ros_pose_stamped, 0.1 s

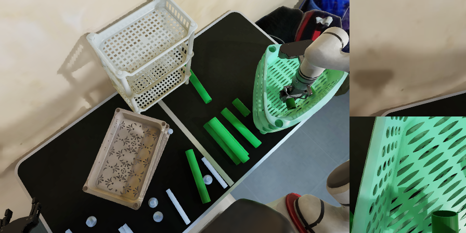R 181 -529 131, -10 -15 -98, -55 -81 18, 27. L 423 335 249, 79 -21 -58, -27 -96 -2, 63. Camera 190 5 908, 25 -21 -95, -64 -77 0
right_pose: {position: {x: 0.1813, y: -0.5293, z: 0.1306}, orientation: {x: 0.952, y: -0.294, z: -0.028, w: 0.086}}
right_gripper: {position: 0.0273}
left_pose: {position: {x: 0.4229, y: 0.3347, z: 0.2491}, orientation: {x: 0.880, y: -0.124, z: 0.455, w: 0.054}}
left_gripper: {position: 0.0628}

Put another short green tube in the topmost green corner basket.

right_pose: {position: {x: 0.1823, y: -0.5316, z: 0.1226}, orientation: {x: 0.952, y: -0.294, z: -0.027, w: 0.086}}
right_gripper: {position: 0.0000}
